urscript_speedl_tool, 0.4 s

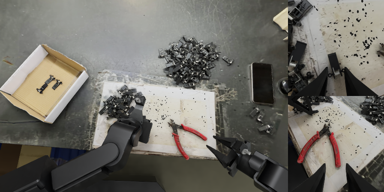R 224 551 7, -60 60 53, 66 0 75, 36. L -9 584 73, 28 92 28, 93 -19 -30, 29. Camera 600, -1 96 29, 100 1 0

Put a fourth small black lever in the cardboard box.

speedl(in_tool([0.000, 0.000, 0.000, 0.00, 0.00, 0.00]), a=5) # right
rq_move(162) # right
speedl(in_tool([0.002, 0.000, -0.002, 0.01, 0.00, 0.01]), a=5) # left
rq_move(255) # left
